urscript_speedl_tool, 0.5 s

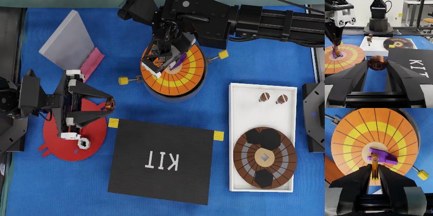R 13 641 262, 1 100 2, 66 -2 76, 9. L -131 617 143, 100 0 0, 0 0 -100, 26. Camera 792, -2 98 21, 100 2 0

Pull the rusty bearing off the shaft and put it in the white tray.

speedl(in_tool([0.001, 0.000, 0.002, 0.00, 0.00, 0.00]), a=5) # right
rq_move(255) # right
speedl(in_tool([0.000, 0.000, 0.000, 0.00, 0.00, 0.00]), a=5) # left
rq_move(255) # left
